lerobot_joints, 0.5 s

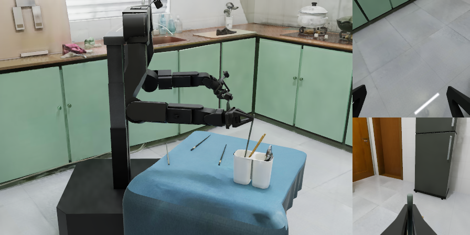R joints -2 22 -5 -84 -23 -18 -8, 586 -465 280, 90 -42 11, -42 -91 0, 5. L joints 6 -8 0 86 0 0 -36, 604 268 160, 82 9 -56, 0 -99 -15, 99. Torso joints 115. Base. Camera 260 -2027 856, 2 94 -34, 100 -2 0
{"right_j1.pos": -2.0, "right_j2.pos": 22.4, "right_j3.pos": -5.3, "right_j4.pos": -84.5, "right_j5.pos": -22.6, "right_j6.pos": -18.1, "right_j7.pos": -7.5, "right_grip.pos": 5, "left_j1.pos": 5.5, "left_j2.pos": -8.3, "left_j3.pos": -0.3, "left_j4.pos": 86.2, "left_j5.pos": -0.4, "left_j6.pos": -0.3, "left_j7.pos": -36.2, "left_grip.pos": 99, "t1.pos": 114.5, "forward.pos": 0.0, "left.pos": 0.0, "turn_left.pos": 0.0}

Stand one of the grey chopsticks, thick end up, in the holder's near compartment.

{"right_j1.pos": -2.0, "right_j2.pos": 21.0, "right_j3.pos": -5.5, "right_j4.pos": -81.1, "right_j5.pos": -22.6, "right_j6.pos": -17.4, "right_j7.pos": -10.5, "right_grip.pos": 0, "left_j1.pos": 5.5, "left_j2.pos": -8.3, "left_j3.pos": -0.3, "left_j4.pos": 86.2, "left_j5.pos": -0.4, "left_j6.pos": -0.3, "left_j7.pos": -36.2, "left_grip.pos": 99, "t1.pos": 114.5, "forward.pos": 0.0, "left.pos": 0.0, "turn_left.pos": 0.0}
